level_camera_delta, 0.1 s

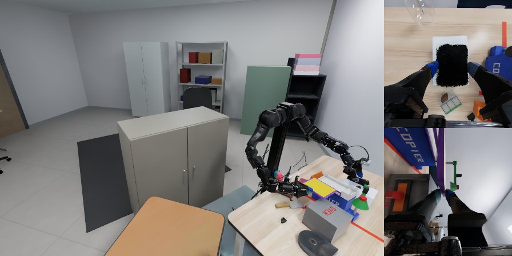R 635 682 763, 98 0 -22, 0 -100 -2, 8. L 1016 711 899, 36 76 -53, -83 0 -56, 64. Camera 843, 0 39 92, 100 0 0

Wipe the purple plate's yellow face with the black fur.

R500500500500500500492 L504509496500499500494
